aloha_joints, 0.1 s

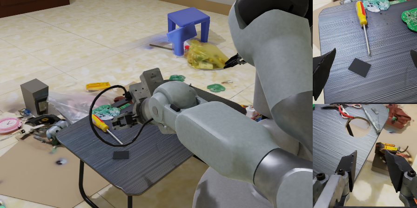R joints -93 61 59 126 12 -40 -43, 381 -299 136, 70 35 -62, 46 -89 2, 36. L joints 110 -59 -49 -139 -32 35 4, 344 251 141, 77 -22 -60, -27 -96 0, 92. Camera -274 767 658, 61 -62 -50, -71 -70 0
[1.915, -1.025, -0.855, -2.423, -0.562, 0.604, 0.074, 1.00, -1.625, 1.072, 1.031, 2.206, 0.217, -0.707, -0.747, 0.39]

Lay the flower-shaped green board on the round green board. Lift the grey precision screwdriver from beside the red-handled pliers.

[1.662, -0.996, -0.529, -2.405, -0.581, 0.727, -0.182, 1.00, -1.349, 0.883, 0.792, 1.984, 0.199, -0.705, -0.809, 0.35]
